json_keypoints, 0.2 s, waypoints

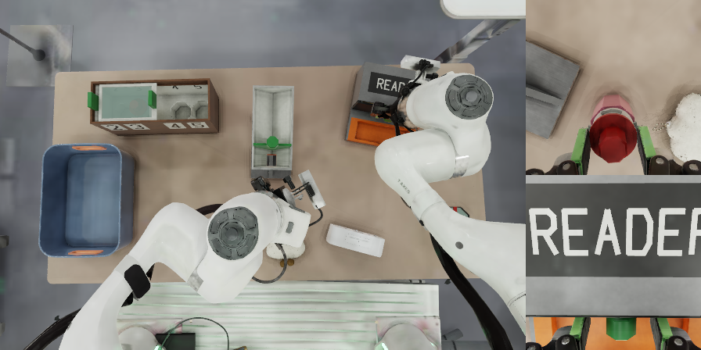R 672 -329 51, 19 -4 -98, -21 -98 0, 50. L 448 -26 101, 10 -21 -97, -90 -45 0, 41. Camera 457 -1 845, 8 1 -100, -2 -100 -1
{"right": {"points": [648.3, -323.5, 168.6, 678.8, -294.7, 50.9, 664.4, -362.7, 51.1]}, "left": {"points": [436.3, -0.2, 217.8, 421.3, -39.3, 101.3, 475.6, -12.3, 101.1]}}

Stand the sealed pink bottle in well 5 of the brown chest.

{"right": {"points": [643.2, -322.8, 180.6, 675.8, -293.8, 63.5, 660.5, -362.1, 63.3]}, "left": {"points": [437.1, 3.4, 231.8, 440.8, -27.2, 115.4, 458.8, -18.3, 115.4]}}
